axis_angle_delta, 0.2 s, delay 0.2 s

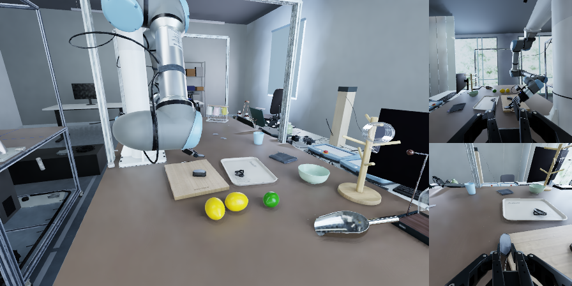R 277 -197 55, 77 -11 -63, -13 -99 0, 29. L 349 178 279, -1 -100 0, -100 1 0, 46. Camera 49 -1247 464, 29 91 -31, 95 -31 0

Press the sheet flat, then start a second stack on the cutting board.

right position: -4.9 -8.6 -0.5; rotation: -0.04 -0.38 -0.92 9.6; gripper: 0.0
left position: 0.0 0.0 0.0; rotation: -0.17 -0.90 0.39 0.1; gripper: 4.6
